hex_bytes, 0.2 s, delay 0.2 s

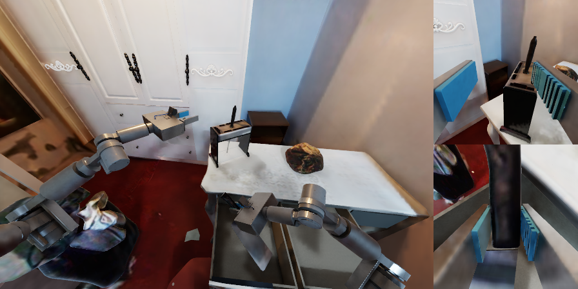R 81 576 283, -50 74 46, 68 0 74, 26. L -109 275 526, 70 9 71, 71 0 -70, 55. Base. Camera 593, 0 63 77, 100 0 0

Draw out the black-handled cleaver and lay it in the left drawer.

7A87E386581078E7DBFFF800800800800800800405800800800
